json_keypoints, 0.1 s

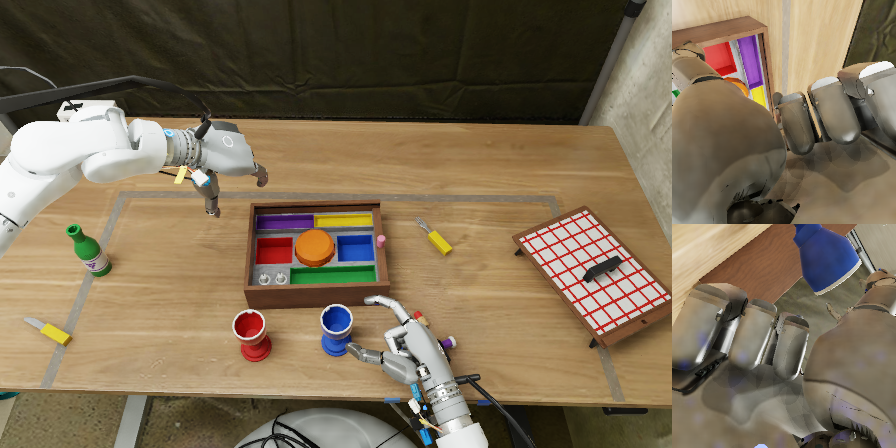R 385 -60 101, 35 90 -27, -93 37 0, 76, tips -74 -121 228, -72 -212 229, -31 -147 129, -10 -149 125, 9 -156 118. L 595 169 212, 26 22 -94, 70 -72 2, 85, tips -63 117 219, -64 218 219, -20 149 122, 1 151 118, 20 157 110. Camera 26 -13 889, 59 0 -80, -1 -100 0
{"right": {"points": [342.2, -167.4, 132.5, 429.4, -77.4, 100.7, 340.0, -42.1, 100.8], "thumb": [-74.4, -120.6, 228.3], "index": [-72.0, -212.3, 228.8], "middle": [-30.9, -146.8, 129.5], "ring": [-10.0, -148.7, 125.4], "little": [9.2, -155.6, 117.5]}, "left": {"points": [564.5, 141.9, 324.6, 631.7, 131.2, 212.8, 558.6, 206.3, 210.8], "thumb": [-62.5, 116.8, 218.8], "index": [-63.8, 217.6, 219.0], "middle": [-19.9, 149.5, 121.8], "ring": [0.9, 151.3, 118.1], "little": [20.3, 156.8, 109.6]}}

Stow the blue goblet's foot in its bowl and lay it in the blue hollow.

{"right": {"points": [346.8, -151.1, 124.8, 434.8, -61.2, 93.1, 343.1, -25.3, 93.5], "thumb": [-74.4, -120.9, 228.3], "index": [-71.9, -212.0, 228.8], "little": [9.2, -155.7, 117.5]}, "left": {"points": [564.5, 142.0, 324.6, 632.3, 130.5, 212.7, 557.9, 206.9, 210.6], "thumb": [-62.4, 117.1, 218.8], "index": [-63.7, 217.5, 219.0], "middle": [-20.0, 149.5, 121.8]}}
